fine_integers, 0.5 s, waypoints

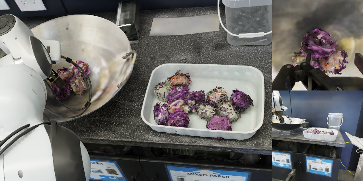R 741 381 114, 26 14 -95, 52 82 26, 79. Camera 158 -196 873, 56 29 -78, 20 -96 -21
74100,38086,11430,8384,27853,3082,7857

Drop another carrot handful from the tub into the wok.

74189,33637,18337,8109,27914,3015,7821
